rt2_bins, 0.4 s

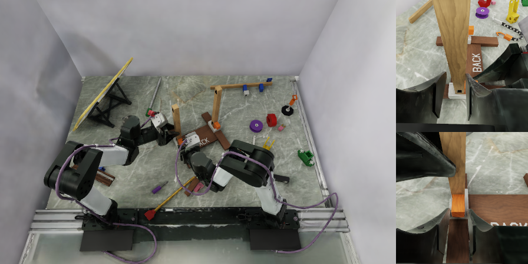R 301 39 53, 87 47 -14, 48 -88 0, 29. L 329 68 127, 47 -87 -15, -88 -47 -1, 31. Camera -180 -11 963, 51 -2 -86, -1 -100 1

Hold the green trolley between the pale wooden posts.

0 116 96 149 124 137 114 169 127 162 128 130 136 147 163
